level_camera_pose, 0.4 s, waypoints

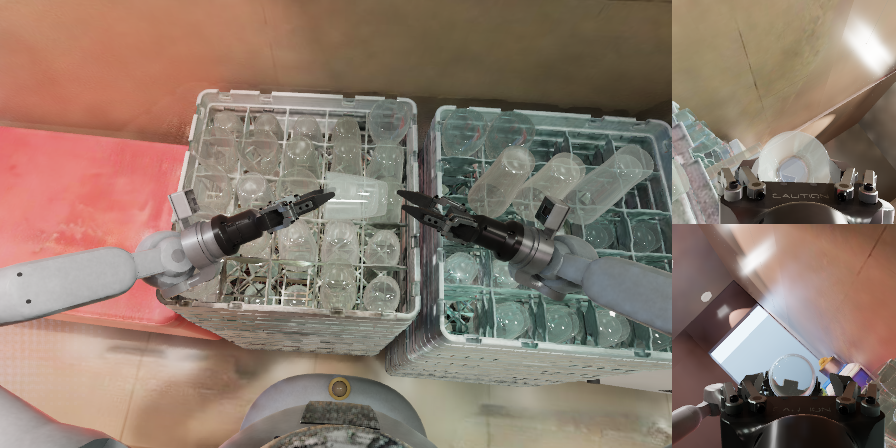R 107 624 284, -93 -22 29, 4 73 68, 74. L -8 618 294, 93 -22 31, -3 -85 -53, 75. Camera 1590, 0 93 36, 100 0 0
R527656321407478529504573568074 L498654324593478531497415447075

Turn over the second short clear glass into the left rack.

R516655322407477529503573568071 L498654324593478530497415447034
